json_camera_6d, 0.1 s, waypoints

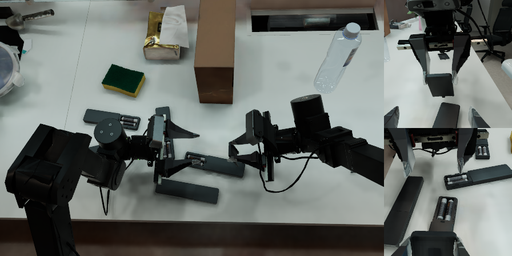R 100 51 826, -89 17 42, 8 -86 51, 37. L 3 46 821, 100 0 -6, -3 90 -44, 56. Camera 864, -6 -43 -90
{"right": {"position": [0.100, 0.051, 0.826], "rotation": [-0.451, -0.486, -0.748, 0.076, -0.856, 0.511], "gripper": 0.037}, "left": {"position": [0.003, 0.046, 0.821], "rotation": [-0.056, -0.445, -0.894, -0.031, 0.896, -0.443], "gripper": 0.056}}

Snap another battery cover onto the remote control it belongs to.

{"right": {"position": [0.065, 0.036, 0.799], "rotation": [-0.056, -0.452, -0.890, 0.035, -0.892, 0.451], "gripper": 0.026}, "left": {"position": [0.003, 0.047, 0.819], "rotation": [-0.059, -0.444, -0.894, -0.029, 0.896, -0.443], "gripper": 0.056}}
